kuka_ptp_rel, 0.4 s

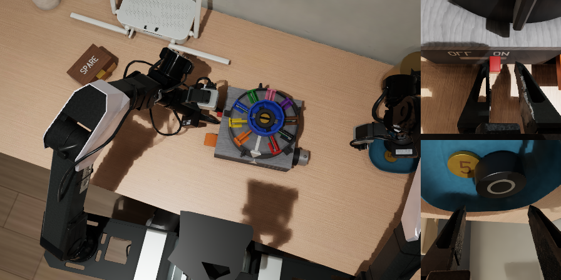R joints 4 121 -95 55 -30 -95, 390 -394 54, 8 -49 -87, 99 15 1, 59. L joints -22 123 -74 10 -42 59, 361 64 31, 1 -77 -64, -100 -1 0, 25. Camera 99 21 929, 22 5 -98, 21 -98 0

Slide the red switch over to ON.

R: GRIP(59.7)
L: PTP_REL {A1 0.11, A2 -0.01, A3 -0.01, A4 -0.01, A5 -0.02, A6 0.08}
L: GRIP(23.8)
